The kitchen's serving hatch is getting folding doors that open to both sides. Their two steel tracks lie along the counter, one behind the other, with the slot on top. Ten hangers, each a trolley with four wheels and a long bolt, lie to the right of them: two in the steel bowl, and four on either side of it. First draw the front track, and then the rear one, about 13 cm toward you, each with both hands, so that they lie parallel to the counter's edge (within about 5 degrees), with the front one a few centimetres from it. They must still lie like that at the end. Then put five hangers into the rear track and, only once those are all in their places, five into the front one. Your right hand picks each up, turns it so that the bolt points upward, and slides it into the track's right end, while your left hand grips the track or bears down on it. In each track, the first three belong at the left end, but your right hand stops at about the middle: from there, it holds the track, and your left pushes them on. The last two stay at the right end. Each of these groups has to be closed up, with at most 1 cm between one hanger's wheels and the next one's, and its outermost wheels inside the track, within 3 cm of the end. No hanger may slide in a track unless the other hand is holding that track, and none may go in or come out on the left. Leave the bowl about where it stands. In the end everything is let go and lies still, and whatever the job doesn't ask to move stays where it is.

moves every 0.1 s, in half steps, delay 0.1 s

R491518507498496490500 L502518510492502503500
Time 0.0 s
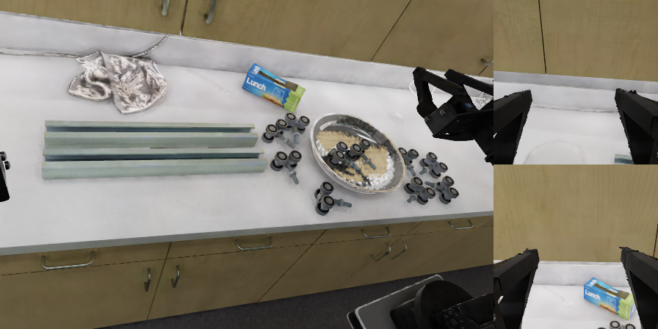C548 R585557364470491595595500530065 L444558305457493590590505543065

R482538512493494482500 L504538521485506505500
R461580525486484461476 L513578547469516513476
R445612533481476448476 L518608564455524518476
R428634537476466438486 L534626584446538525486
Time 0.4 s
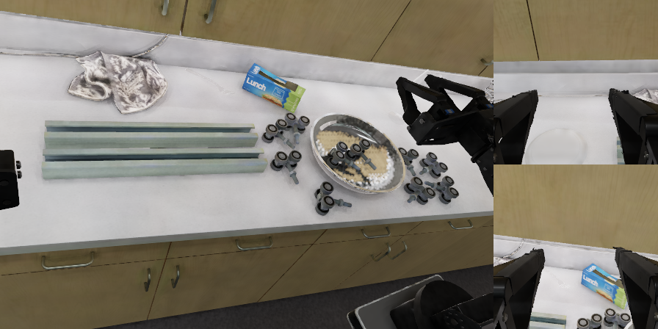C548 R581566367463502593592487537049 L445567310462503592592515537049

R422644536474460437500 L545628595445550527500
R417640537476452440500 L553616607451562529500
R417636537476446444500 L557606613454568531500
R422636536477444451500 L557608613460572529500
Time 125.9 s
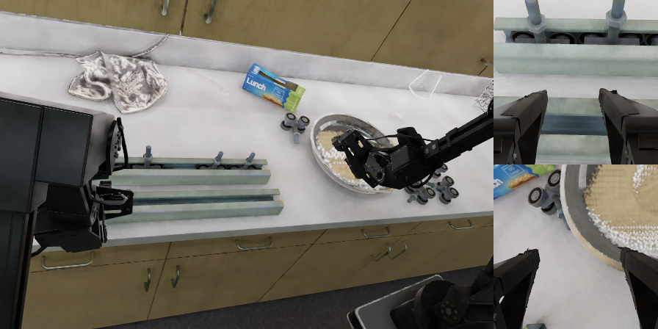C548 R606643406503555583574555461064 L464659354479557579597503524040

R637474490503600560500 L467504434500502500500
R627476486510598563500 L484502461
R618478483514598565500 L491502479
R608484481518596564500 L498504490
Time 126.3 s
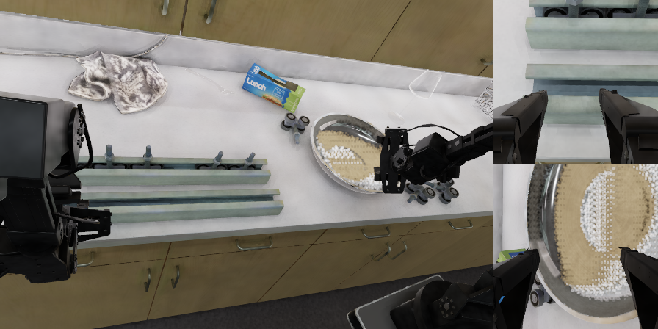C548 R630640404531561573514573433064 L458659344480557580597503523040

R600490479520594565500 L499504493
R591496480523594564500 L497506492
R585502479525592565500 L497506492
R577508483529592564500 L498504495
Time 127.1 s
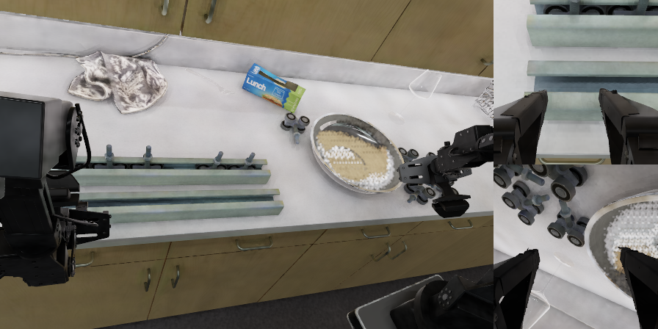C548 R662643396545577546412546510064 L458659344480557580597503523040

R550572491529592564500
R539570495525578554500
R532564496521564543500
R515542500512538527500
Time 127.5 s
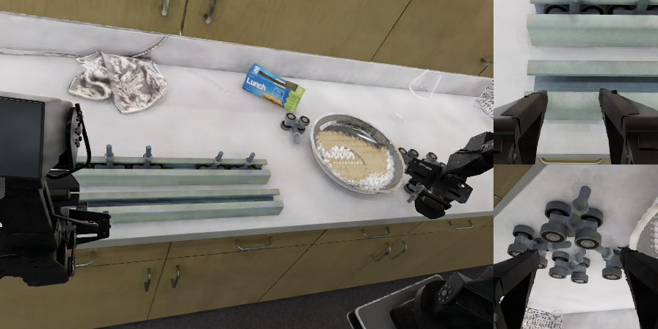C548 R672654394538585537421509560064 L458659344480557580597503523040

R505524504507518514500
R500508506504506506500
R498502506
R496502505
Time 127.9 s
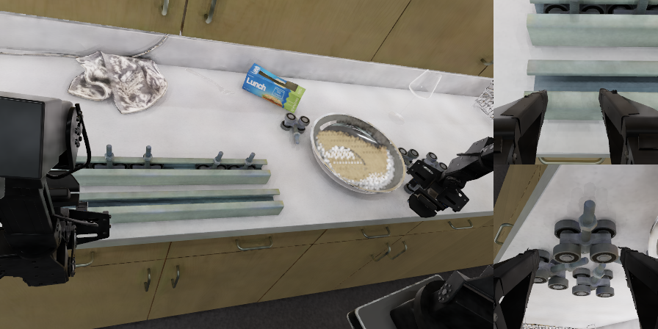C548 R674658393536587535429501571064 L458659343480557580597503523040

R496502505
R496502505 L499502497
R497502503
R497500503
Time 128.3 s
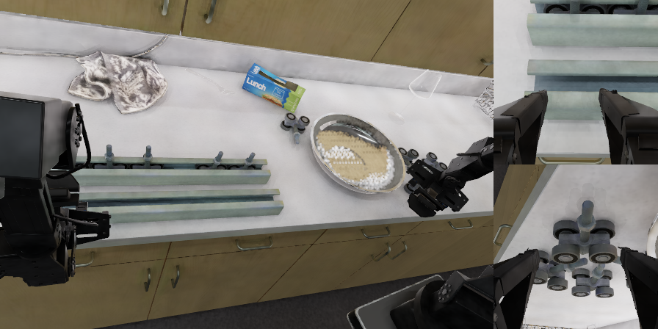C548 R674659394535587535429500571064 L458659343480557580597503523040

hold
hold
hold
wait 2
R502512505499502502465
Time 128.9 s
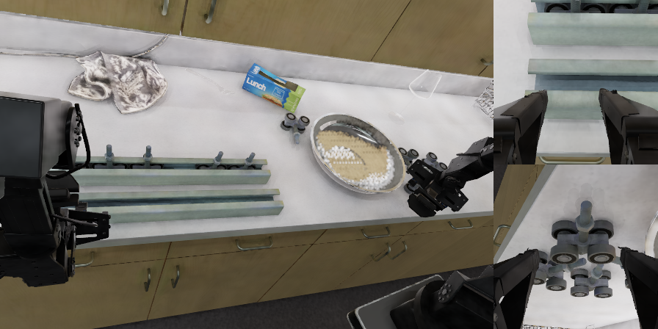C548 R673659394535587536429500570064 L458660343480557580597503523040

R505524509498504504465
R506544516496506505478
R509556519495508507495
R509558521495508507500
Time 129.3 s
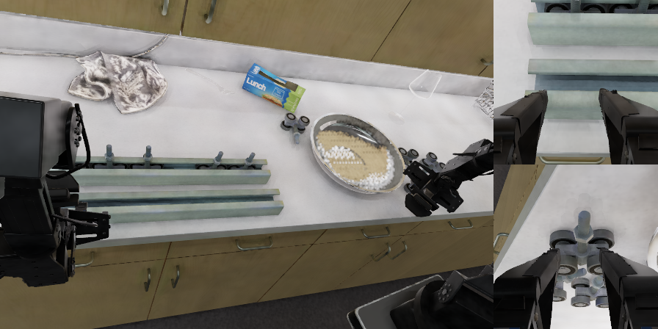C548 R674664396534588533430499572030 L458660343480557580597503523040

R512552518496506505500
R511540515
R512532514
R509518508
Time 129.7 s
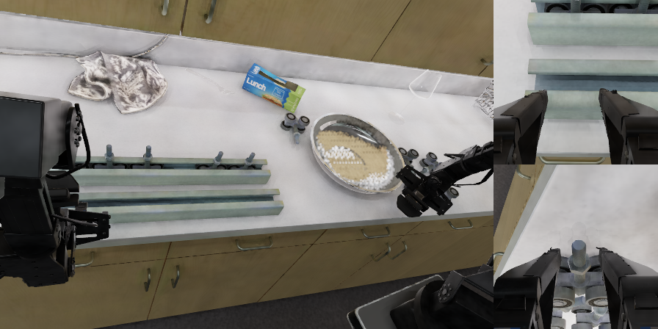C548 R676673399532590530432499573030 L458660343480557580597503523040

R507506505
R506498502
R504498500
hold
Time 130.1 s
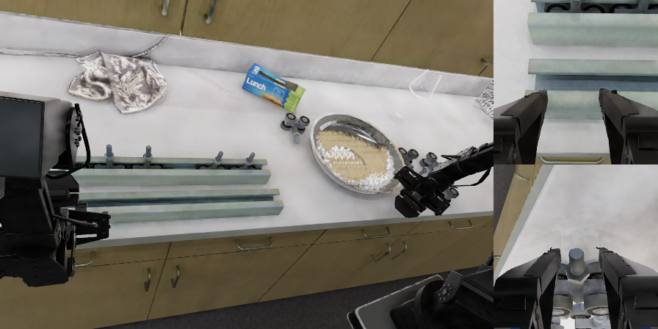C548 R676675400532590530432499573030 L458660343480557580597503523040

hold
R505498498
hold
hold
hold
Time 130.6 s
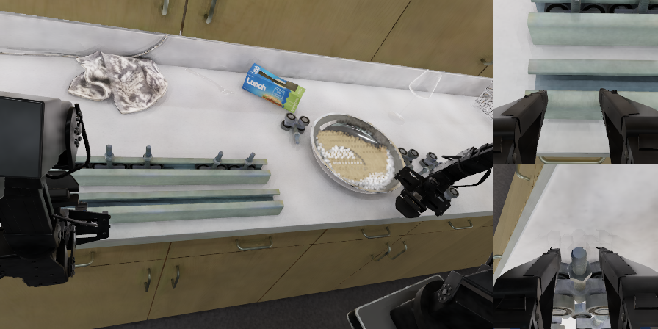C548 R677675399532590530432500573030 L458660343480557580597503523040

hold
R500498500500500500470
R500498500500500500470
R500498500500500500484
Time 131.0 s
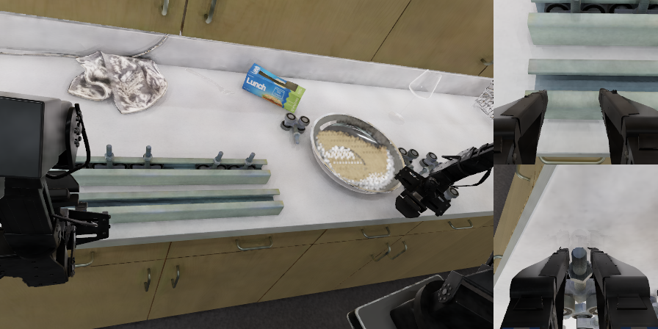C548 R677675399532590530432499574013 L458660343480557580597503523040

R499498502501500498489
R499498502500500500489
R497500501500498500489
R497496501
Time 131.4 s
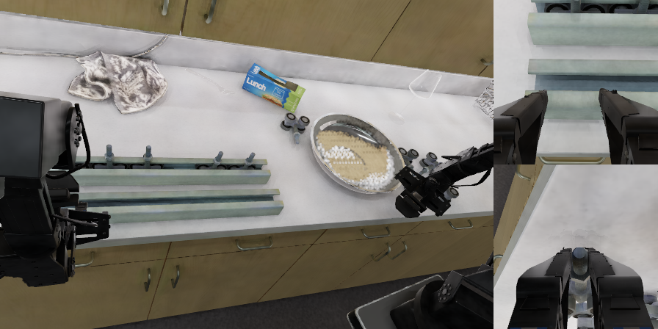C548 R677675399532590530432499574011 L458660343480557580597503523040

R500492500
R500474500 L506502500
R500454500 L513504501
R501418507500494494490 L516508509
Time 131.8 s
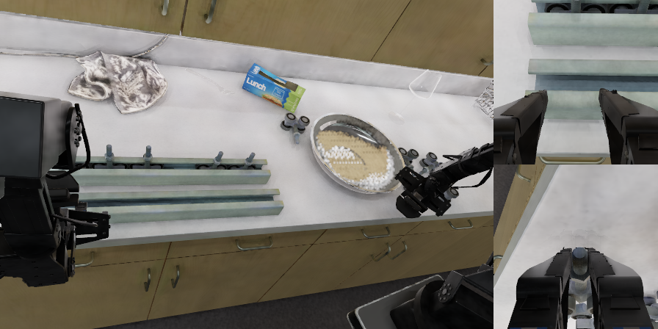C548 R676674398531590529431500573011 L458660343479557580597503523040

R505390513499486487490 L519510517
R506364516492464468490 L511512531
R503352514485442454490 L501510544
R496348514474424439490 L499518539
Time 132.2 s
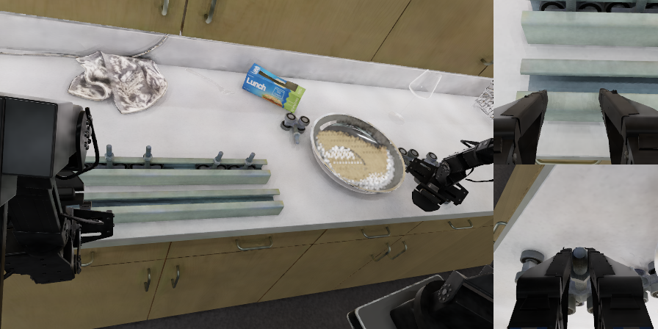C548 R678659398538588529423513562011 L459661346479557579597502524040

R494348508469418430490 L497522533
R492358503465418424490 L500530520
R490364502462418421490 L500534511
R485376500461420418490 L502534505
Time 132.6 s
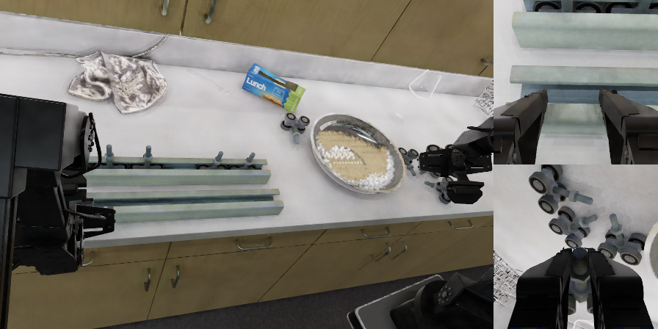C548 R677636398555576534417554514011 L459666349479558579597503523040

R478380501461420416490 L503536503
R465392507462422415490 L505534498
R456398512463422413490 L505536489494500498500
R438410517466422412490 L506532485492500499500
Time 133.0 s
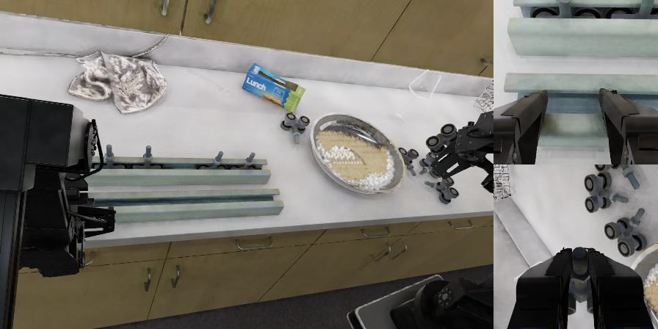C548 R672618398568555548458583464011 L459668352479553582597503523040

R429418520466422412490 L504528484492500499500
R411434521470420411490 L507528483490500498500
R396444521472420412490 L508528482491500496500
R377466520476416414490 L507528483491500496500
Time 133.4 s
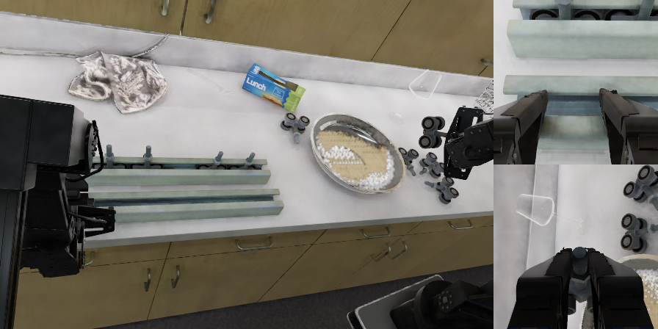C548 R659608400563534570525577441011 L459668352479553582597503523040

R362478518479414417490 L507528483491500496500
R345504506481412422490 L505528483491500496500
R336520498485410427490 L505528483491500496500
R332544486487410438490 L506530481490500498500
